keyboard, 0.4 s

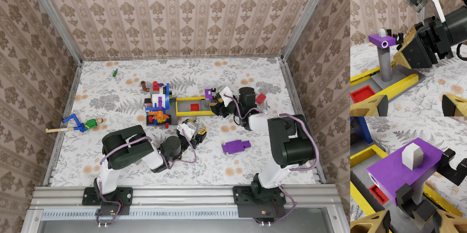R 155 860 555, -64 46 62, 69 -2 73, 38. L 74 840 426, 65 4 76, 76 -2 -65, 48. Camera 948, -3 87 49, 100 3 0

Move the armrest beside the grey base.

R> d3 f1 s4 k1 q1 l2 z7 L> a6 r6 q1 j2
